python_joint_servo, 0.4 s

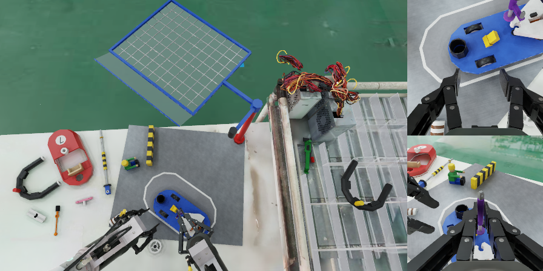R joints 22 -81 -26 79 -59 -7 -30, 483 65 125, 80 53 -29, 56 -83 2, 9. L joints -79 41 86 -82 86 19 -46, 466 159 69, 45 -48 -75, -78 -62 -8, 53. Camera 447 23 918, 34 -3 -94, 3 -100 4
right.servo_j([0.392, -1.414, -0.452, 1.378, -1.036, -0.115, -0.517])
right.gripper.move(0.009)
left.servo_j([-1.371, 0.708, 1.493, -1.438, 1.509, 0.323, -0.811])
left.gripper.move(0.053)

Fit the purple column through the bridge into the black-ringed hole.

right.servo_j([0.386, -1.470, -0.400, 1.290, -0.836, -0.181, -0.769])
right.gripper.move(0.000)
left.servo_j([-1.209, 0.717, 1.450, -1.428, 1.568, 0.061, -0.992])
left.gripper.move(0.054)
